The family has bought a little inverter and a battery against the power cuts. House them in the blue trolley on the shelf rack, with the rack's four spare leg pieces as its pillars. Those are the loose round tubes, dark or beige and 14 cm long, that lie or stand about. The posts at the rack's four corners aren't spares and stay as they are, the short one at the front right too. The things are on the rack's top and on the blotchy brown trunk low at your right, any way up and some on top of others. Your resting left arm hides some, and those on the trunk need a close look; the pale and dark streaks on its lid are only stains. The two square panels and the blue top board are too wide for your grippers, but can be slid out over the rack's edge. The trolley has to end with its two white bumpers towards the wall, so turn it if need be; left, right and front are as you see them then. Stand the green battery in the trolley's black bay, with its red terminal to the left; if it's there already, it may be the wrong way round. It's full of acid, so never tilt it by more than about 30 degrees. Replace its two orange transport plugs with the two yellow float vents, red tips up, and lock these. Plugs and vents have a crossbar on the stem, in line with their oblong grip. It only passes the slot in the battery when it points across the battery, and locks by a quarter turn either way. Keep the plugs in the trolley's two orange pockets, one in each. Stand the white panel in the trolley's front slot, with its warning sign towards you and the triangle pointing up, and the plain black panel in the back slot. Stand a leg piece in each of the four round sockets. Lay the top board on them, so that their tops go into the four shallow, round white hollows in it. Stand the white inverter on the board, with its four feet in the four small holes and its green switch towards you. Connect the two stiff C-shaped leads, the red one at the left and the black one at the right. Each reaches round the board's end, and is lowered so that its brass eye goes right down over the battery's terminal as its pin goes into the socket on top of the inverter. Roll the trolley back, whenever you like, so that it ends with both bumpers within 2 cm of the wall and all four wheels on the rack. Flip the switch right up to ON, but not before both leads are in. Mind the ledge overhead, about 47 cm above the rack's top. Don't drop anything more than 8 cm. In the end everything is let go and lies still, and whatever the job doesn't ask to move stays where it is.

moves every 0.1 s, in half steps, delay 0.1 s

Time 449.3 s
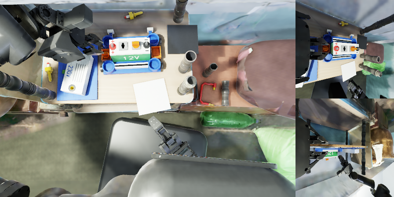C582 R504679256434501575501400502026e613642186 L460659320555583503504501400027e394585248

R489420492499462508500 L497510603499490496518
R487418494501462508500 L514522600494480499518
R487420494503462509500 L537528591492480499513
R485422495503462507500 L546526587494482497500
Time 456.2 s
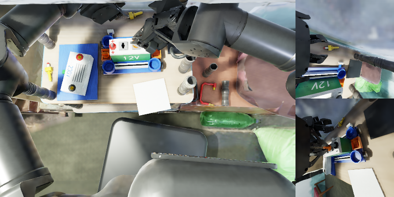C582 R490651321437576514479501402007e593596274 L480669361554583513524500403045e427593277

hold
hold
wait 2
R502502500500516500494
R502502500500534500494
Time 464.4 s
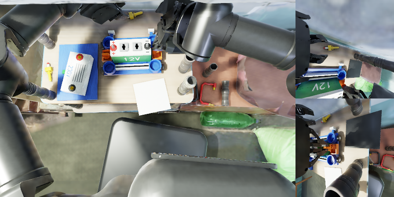C582 R509664321462592498504500400007e591595275 L480669361554583513524500403045e427593277

R499508496500498502494
R499514494
R502518490
R503520492
R503520494
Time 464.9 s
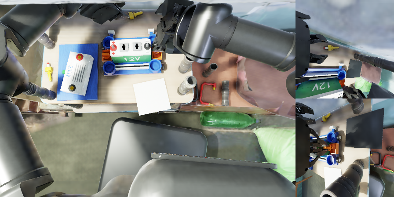C582 R508666321461592498505500400007e592596274 L480669361554583513524500403045e427593277

R502520498
R504520501
R504514499
R502508498
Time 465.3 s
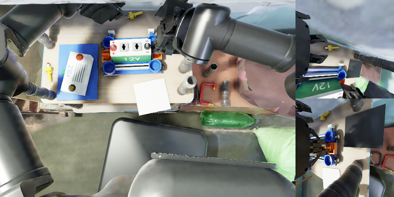C582 R508669321461592498505500400007e591597274 L480669361554583513524500403045e427593277

R502504498
R502504498
R502504498
R502504498
R502504498
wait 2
R500502500500500500522
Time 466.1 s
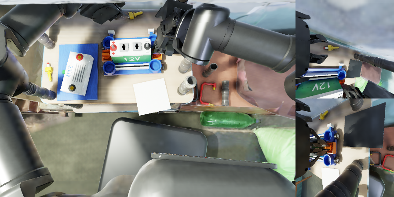C582 R509669320461592498505500400007e591597274 L480669361554583513524500403045e427593277

R500500500500500500522
R500500500500500500518
R500500500500500500505
hold
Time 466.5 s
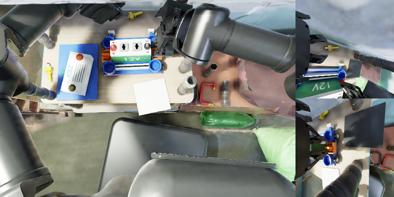C582 R509669320461592498505500400028e592597274 L480669361554583513524500403045e427593277

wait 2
R506478501
R512456502
R513442504
R512438504
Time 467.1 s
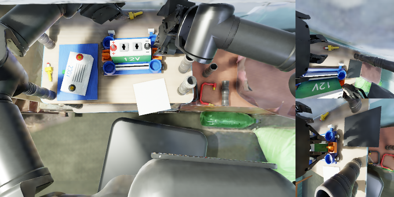C582 R511664320461592498505499400028e593594274 L480669361554583513524500403045e427593277

R508460501
R502480502
R498496500
hold
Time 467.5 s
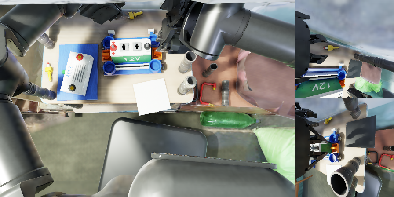C582 R512659321461592498505500400028e597592273 L480669361554583513524500403045e427593277

R498496500
R498496500
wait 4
R511490496494510511500 L506516501500494500500
R524480492488522520500 L514530502500490500500
R536478494486530526500 L516538499500492500500
R530478491486528526500 L514534500
R528480490486526526500 L510530502
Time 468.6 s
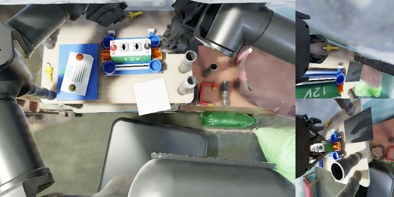C582 R516654319446584498489490401028e605595269 L483674362553583517529500404045e429595277

R528480492483526528500 L510526504
R529482495483526528500 L506522503
R529482497483526528500 L504518503
R527484496481524527500 L500510500
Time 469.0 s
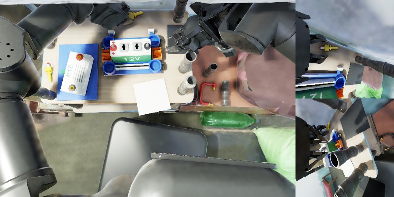C582 R521649317430572500475475406028e614600262 L484678362553583517529500404045e432598278

R527486496481524527500 L500504498
R529488499481526527500
R530490501479524527500
R530492501480524525500
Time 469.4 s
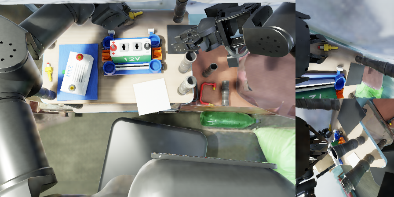C582 R525645316418556503468457416028e621605255 L485679362554583516529500404045e432598278

R528494503480524525500
R528496501479524527500 L498502502500498500469
R530498501480526525500 L498502500500498500469
R530502501480526523500 L500500500498498500477
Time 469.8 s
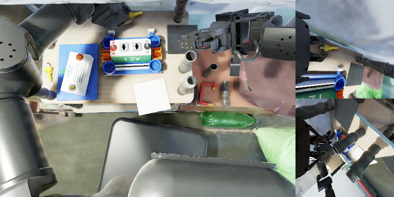C582 R530642317409541510465439429028e626609247 L484679362553583517530501405025e432598278

R530502501480526525500 L500500500498500500490
R529506499480526525500 L500500500500500500490
R529510497480526523500 L502500498500500500490
R527512496480526523500
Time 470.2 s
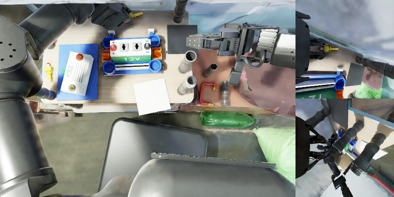C582 R535641318406526523466424445028e630612238 L485679362553583517530500405025e432598278

R529512497478526523500
R529518495478526521500
R529520497478526521500
R527528494478526521500
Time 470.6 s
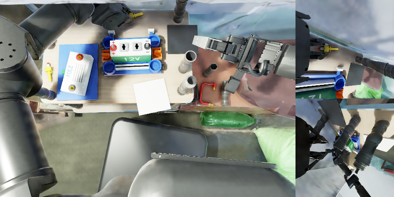C582 R540642318408514538471412463028e634614230 L485679362553583517530500405025e432598278

R529536495480526521500
R529550495480528521500
R529558495480528521500
R528570490480528521500
